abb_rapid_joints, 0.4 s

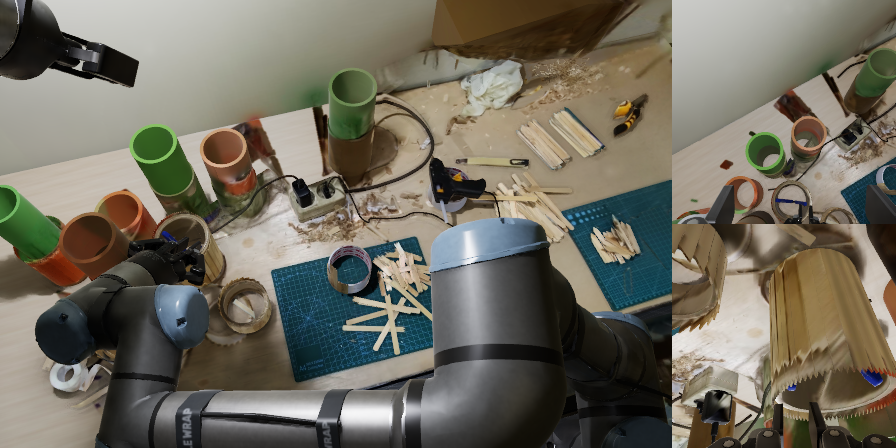R joints -18 -130 -70 -86 47 -64, 508 169 153, 58 -39 -71, 60 80 5, 21. L joints -93 -89 -70 -85 79 25, 555 170 547, 43 -22 -88, -51 -86 -3, 87. Camera 94 20 1010, 41 -11 -90, -26 -96 0
T_ROB_R: MoveAbsJ [-17.7,-129.6,-69.9,-86.3,47.4,-64.0], vmax, fine, tool0;
T_ROB_R: g_MoveTo 20.7;
T_ROB_L: MoveAbsJ [-93.0,-88.9,-70.2,-84.5,78.7,25.3], vmax, fine, tool0;
T_ROB_L: g_MoveTo 87.5;

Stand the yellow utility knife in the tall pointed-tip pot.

T_ROB_R: MoveAbsJ [-17.0,-124.8,-70.7,-90.1,47.7,-63.1], vmax, fine, tool0;
T_ROB_R: g_MoveTo 21.3;
T_ROB_L: g_MoveTo 87.2;
